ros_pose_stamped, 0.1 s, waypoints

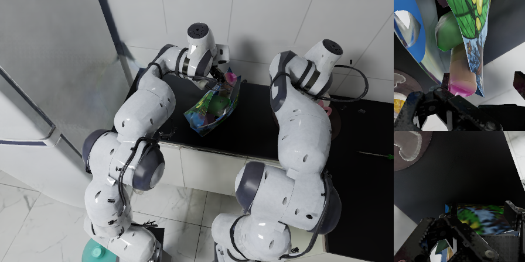R 527 -367 296, 17 19 -97, -77 64 -1, 64. L 657 -100 309, 34 -19 -92, 70 70 11, 83. Camera -121 -50 1087, 53 2 -85, 2 -100 -1
right_pose: {position: {x: 0.5270, y: -0.3666, z: 0.2964}, orientation: {x: -0.420, y: 0.898, z: 0.052, w: 0.118}}
right_gripper: {position: 0.0644}
left_pose: {position: {x: 0.6570, y: -0.0999, z: 0.3092}, orientation: {x: 0.386, y: 0.901, z: -0.021, w: 0.195}}
left_gripper: {position: 0.0831}

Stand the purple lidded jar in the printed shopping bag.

right_pose: {position: {x: 0.5268, y: -0.3661, z: 0.2967}, orientation: {x: -0.425, y: 0.896, z: 0.055, w: 0.118}}
right_gripper: {position: 0.0642}
left_pose: {position: {x: 0.6359, y: -0.0504, z: 0.3192}, orientation: {x: 0.383, y: 0.905, z: -0.047, w: 0.177}}
left_gripper: {position: 0.0834}
